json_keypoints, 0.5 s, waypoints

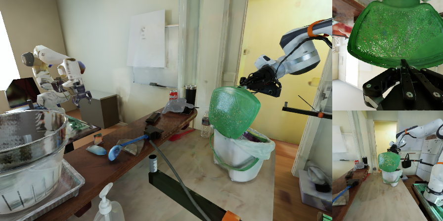R 479 -158 425, 44 83 -35, -89 46 -1, 0. Camera 259 590 580, 61 -72 -34, -76 -65 0
{"arm": {"points": [426.1, -256.8, 466.8, 487.8, -162.2, 425.1, 470.1, -152.9, 424.8]}}

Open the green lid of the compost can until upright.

{"arm": {"points": [423.9, -247.3, 471.5, 487.0, -153.1, 430.8, 469.5, -143.5, 430.9]}}
